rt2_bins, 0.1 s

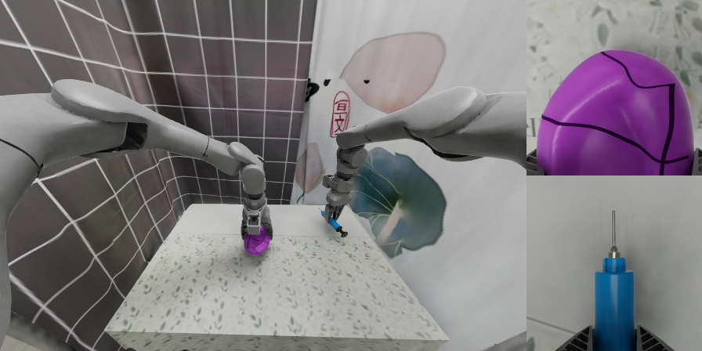R 577 -296 77, 0 1 -100, 30 -95 -1, 28. L 481 54 74, 9 0 -100, 3 100 0, 108. Base. Camera 44 23 614, 88 1 -48, 1 -100 -1

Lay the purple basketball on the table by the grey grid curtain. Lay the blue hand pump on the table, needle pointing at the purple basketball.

0 128 130 128 128 128 132 208 130 129 129 128 128 128 37 128 128 128
